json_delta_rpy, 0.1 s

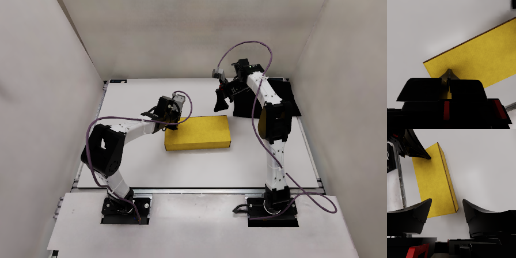R 447 -93 159, 1 80 -60, 93 -22 -29, 82. L 380 112 89, 64 -28 -72, -39 -92 1, 0. Camera -209 2 946, 54 2 -84, 1 -100 -2

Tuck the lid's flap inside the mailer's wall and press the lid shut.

{"right": {"position": {"x": 0.2, "y": 0.3, "z": -0.3}}, "left": {"rotation": {"roll": 0.0, "pitch": 0.1, "yaw": 0.1}}}
